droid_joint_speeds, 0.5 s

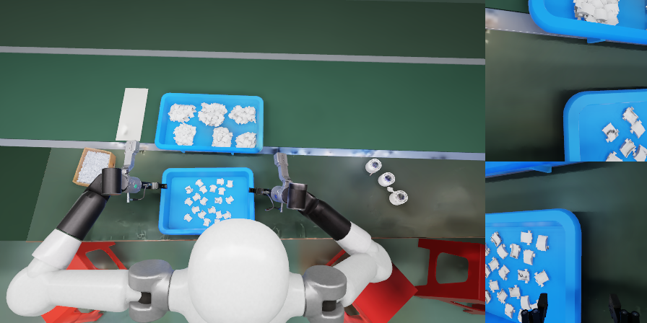R joints 30 46 -39 -125 141 32 -79, 346 -69 122, 27 42 -87, 5 -91 -42, 69. L joints -27 89 35 -110 -141 58 39, 344 345 125, 19 -26 -95, 4 -96 27, 69. Camera 75 -13 1246, 33 1 -94, 4 -100 0

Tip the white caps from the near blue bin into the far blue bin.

[0.23, -0.13, -0.33, 0.32, 0.07, 0.03, 0.08, 0.00, -0.01, -0.32, 0.04, 0.24, 0.02, 0.18, 0.14, 0.00]
